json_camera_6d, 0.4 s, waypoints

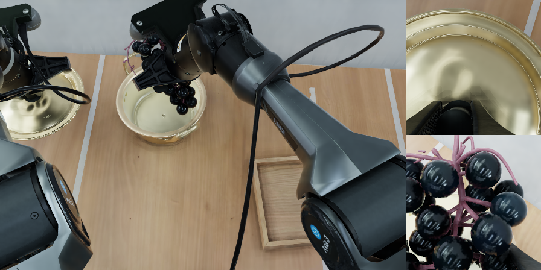R -55 -115 686, -34 -2 94, 82 -49 29, 65. L -284 -75 670, -8 16 98, 96 -26 12, 22. Camera 707, 0 -46 -89
{"right": {"position": [-0.055, -0.115, 0.686], "rotation": [-0.453, -0.873, -0.183, 0.824, -0.488, 0.289], "gripper": 0.065}, "left": {"position": [-0.284, -0.075, 0.670], "rotation": [-0.274, -0.953, 0.133, 0.958, -0.258, 0.123], "gripper": 0.022}}

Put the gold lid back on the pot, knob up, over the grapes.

{"right": {"position": [-0.074, -0.126, 0.687], "rotation": [-0.447, -0.864, -0.229, 0.813, -0.500, 0.299], "gripper": 0.055}, "left": {"position": [-0.285, -0.075, 0.670], "rotation": [-0.273, -0.953, 0.134, 0.958, -0.257, 0.125], "gripper": 0.011}}
